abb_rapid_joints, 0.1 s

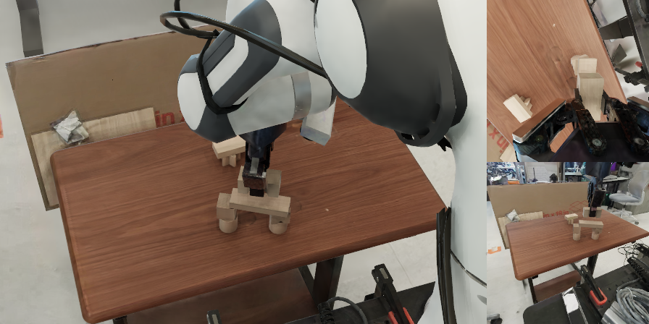R joints 4 11 1 -137 -1 147 -59, 495 40 115, -3 0 -100, -91 41 2, 30. Camera -173 254 944, 64 -18 -75, -26 -96 1
MoveAbsJ [3.9,11.1,0.5,-136.5,-1.4,146.6,-59.4], vmax, fine, tool0;
g_MoveTo 29.6;

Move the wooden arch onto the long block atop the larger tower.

MoveAbsJ [4.1,10.4,0.4,-138.1,-1.1,148.7,-57.1], vmax, fine, tool0;
g_MoveTo 0.0;
